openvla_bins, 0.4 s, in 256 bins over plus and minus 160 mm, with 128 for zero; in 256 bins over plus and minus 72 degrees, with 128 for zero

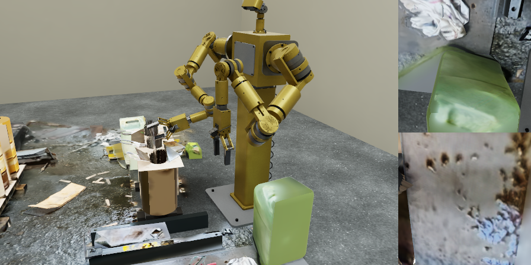R -276 4 1991, -94 32 6, -29 -72 -63, 79. L 93 116 1440, 2 94 34, -35 -31 88, 91. Camera 1161, 0 -94 -34

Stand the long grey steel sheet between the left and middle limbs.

133 141 109 127 126 127 178 128 128 128 128 128 128 255
